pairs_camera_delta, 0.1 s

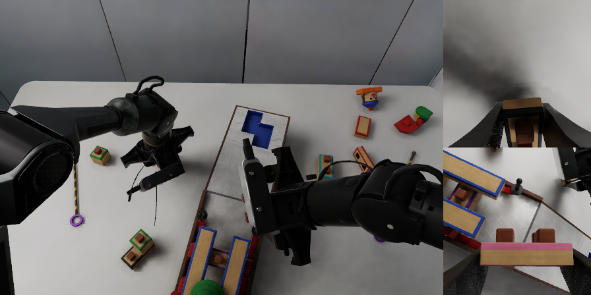R 64 94 519, -48 18 86, -15 -98 13, 63. L -144 25 764, -12 38 92, -85 44 -29, 31. Camera 665, 0 -58 -81

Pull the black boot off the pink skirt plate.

R: position x=+0 y=+0 z=+0 grip=-14 | L: position x=-3 y=+4 z=+0 rotation rx=-0.9 ry=-0.8 rz=+0.6 grip=-14
